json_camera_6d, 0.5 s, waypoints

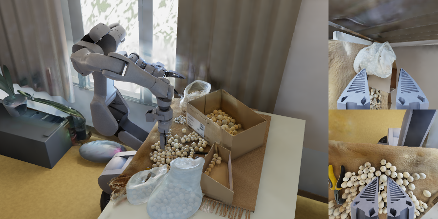R -2 189 1825, 0 83 56, 27 -54 80, 29. L 99 -147 2089, 88 48 -4, 34 -68 -65, 119. Camera 1232, 0 -83 -56
{"right": {"position": [-0.002, 0.189, 1.825], "rotation": [-0.962, -0.153, 0.225, 0.272, -0.541, 0.796], "gripper": 0.029}, "left": {"position": [0.099, -0.147, 2.089], "rotation": [0.335, -0.555, 0.762, 0.344, -0.680, -0.647], "gripper": 0.119}}

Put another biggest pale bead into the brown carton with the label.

{"right": {"position": [0.000, 0.205, 1.838], "rotation": [-0.962, -0.149, 0.228, 0.273, -0.540, 0.796], "gripper": 0.031}, "left": {"position": [0.099, -0.147, 2.089], "rotation": [0.335, -0.555, 0.762, 0.344, -0.680, -0.647], "gripper": 0.119}}
